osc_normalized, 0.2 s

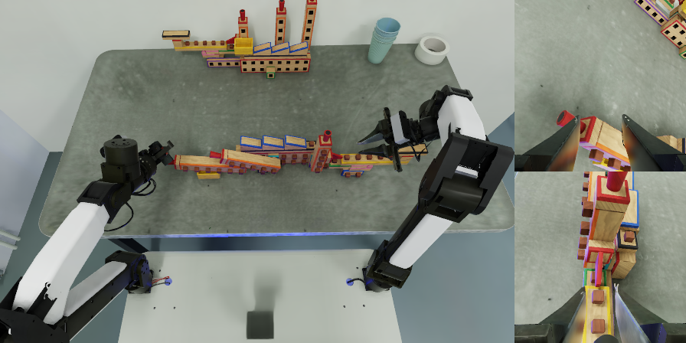R 312 -280 148, 8 79 -61, 99 1 15, 21. L 297 252 153, 78 -12 -62, 29 -81 52, 34. Camera -125 -9 823, 48 1 -88, -1 -100 -1

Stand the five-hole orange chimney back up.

[-0.004, -0.008, 0.011, -0.016, -0.017, 0.011, 0.51, -0.008, -0.099, -0.011, -0.126, -0.038, 0.031, 0.26]
